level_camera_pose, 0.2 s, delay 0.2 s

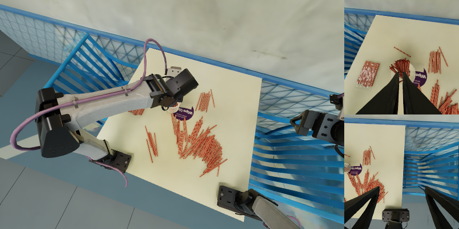R 421 381 118, 14 89 44, 96 -1 -29, 90. L -2 504 326, 5 75 66, 99 4 -12, 6. Camera 699, 0 93 38, 100 0 0
R605595279514589544596499471090 L499626331505575566599504488006

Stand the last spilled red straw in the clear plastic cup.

L498627327506595532597502475000
